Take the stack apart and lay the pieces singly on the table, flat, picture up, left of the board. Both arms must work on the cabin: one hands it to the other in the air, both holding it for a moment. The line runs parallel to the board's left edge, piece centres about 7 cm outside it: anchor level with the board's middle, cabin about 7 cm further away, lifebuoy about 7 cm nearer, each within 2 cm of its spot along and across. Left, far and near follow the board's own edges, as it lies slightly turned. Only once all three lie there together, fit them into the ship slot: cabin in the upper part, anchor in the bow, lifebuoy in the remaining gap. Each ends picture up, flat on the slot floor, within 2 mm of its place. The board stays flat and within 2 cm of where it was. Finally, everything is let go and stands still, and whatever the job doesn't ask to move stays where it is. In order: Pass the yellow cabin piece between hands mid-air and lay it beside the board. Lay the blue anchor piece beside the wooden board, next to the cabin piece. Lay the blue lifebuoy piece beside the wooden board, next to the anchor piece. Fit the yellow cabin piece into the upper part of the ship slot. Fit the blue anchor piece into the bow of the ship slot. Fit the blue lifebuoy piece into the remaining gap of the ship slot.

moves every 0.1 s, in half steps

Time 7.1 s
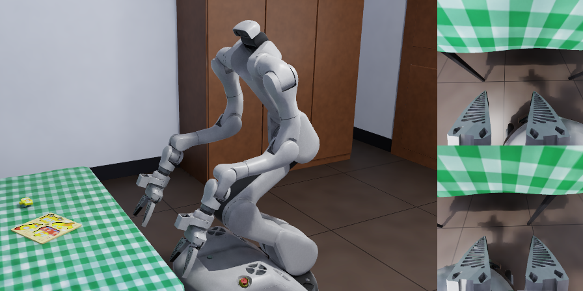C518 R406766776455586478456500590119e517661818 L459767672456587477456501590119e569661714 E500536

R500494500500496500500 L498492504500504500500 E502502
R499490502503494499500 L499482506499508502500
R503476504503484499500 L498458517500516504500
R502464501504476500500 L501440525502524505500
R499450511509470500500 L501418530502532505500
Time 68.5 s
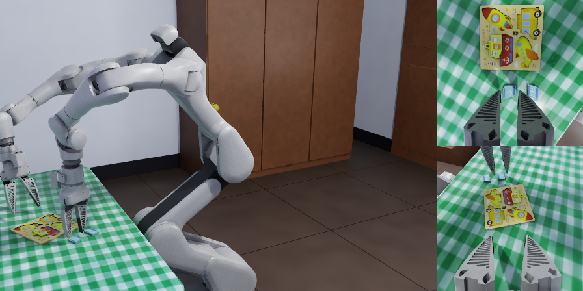C518 R317708683529591470429499429088e351607765 L374711639497600496555505583048e417564609 E500536

L497512496499502502500
L498516499
L501518503
L504516502
L502514501
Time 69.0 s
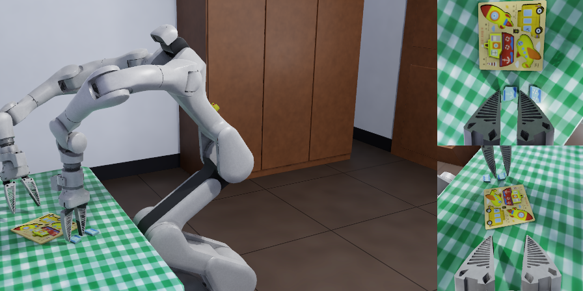C518 R317708683529591470429499429088e351607765 L374714639496600496556506583048e417566609 E500536

L502510501501500498495
L502506501501500498495
L502504501500500500494
L504502502498500499494
L504502502500500500494
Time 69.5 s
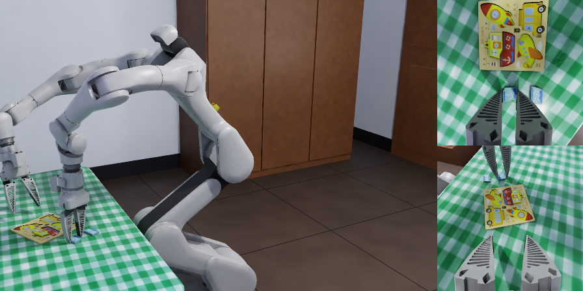C518 R317708683529591470429499429088e351607765 L374715638496600495556506583037e416566609 E500536

L503502504501500498494
L502502501501500498494
L502502501500500500495
L502502501500500500495
L502502501500500500507
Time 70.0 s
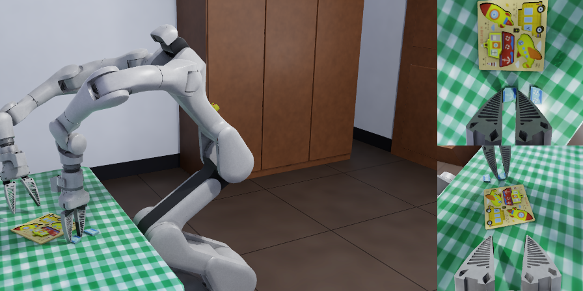C518 R317708683529591470429499429088e351607765 L374715639496600495556506583036e416566609 E500536

hold
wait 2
L502494501
L502484501
L493466505
L479452507
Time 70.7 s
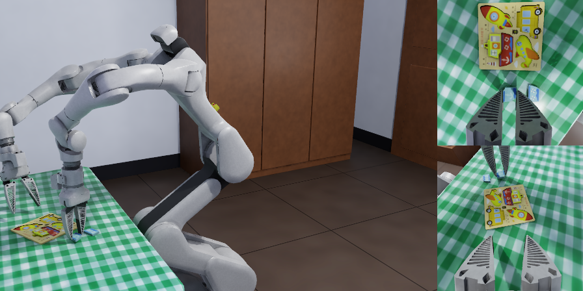C518 R317708683529591470429499429088e351607765 L374711640497600496556505583036e416564610 E500536

L452460521
L434476530
L427486540
L430492544499500502500
L441498538
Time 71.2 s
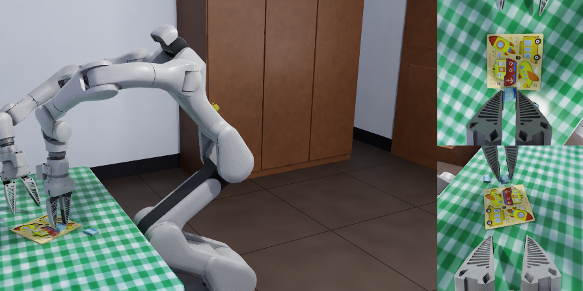C518 R317708683529591470429499429088e351607765 L358707647495600495555507583036e409563620 E500536

L452500534
L469512523
L480522513
L492522507
L494518504
